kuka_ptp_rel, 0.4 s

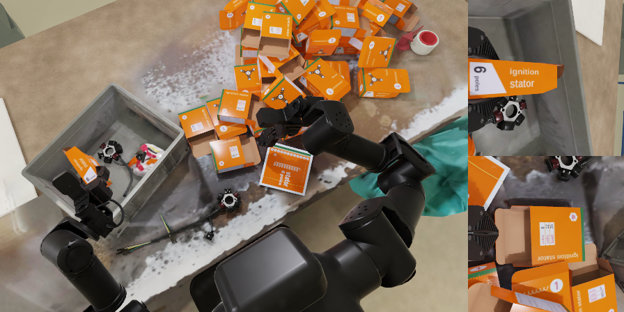R joints -12 -56 11 -134 12 67 88, 395 -253 76, 12 37 -92, 95 -31 0, 0. L joints -23 23 8 -114 80 80 62, 571 289 106, 73 10 -68, 14 -99 1, 45. Camera 133 19 981, 28 -17 -94, -51 -86 0

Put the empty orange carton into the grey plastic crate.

R: PTP_REL {A1 -2.24, A2 -1.93, A3 2.43, A4 1.21, A5 -5.68, A6 1.66, A7 -3.59}
L: PTP_REL {A1 -0.48, A2 4.19, A3 -4.11, A4 3.85, A5 4.71, A6 -4.24, A7 1.51}
L: GRIP(65.6)
